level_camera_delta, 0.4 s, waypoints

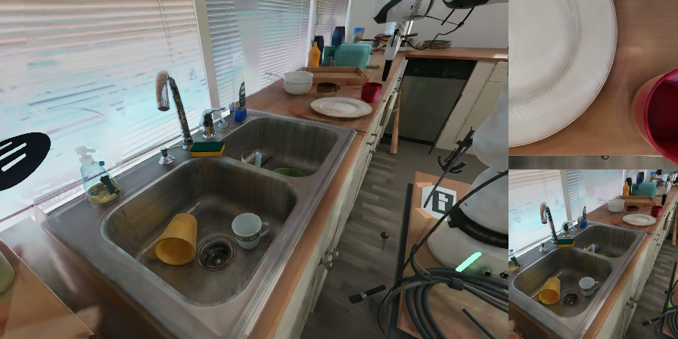R 570 249 1037, 2 100 3, 52 -3 85, 40. Camera 381, -2 58 82, 100 4 0

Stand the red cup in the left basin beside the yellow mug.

R524497529500500500501
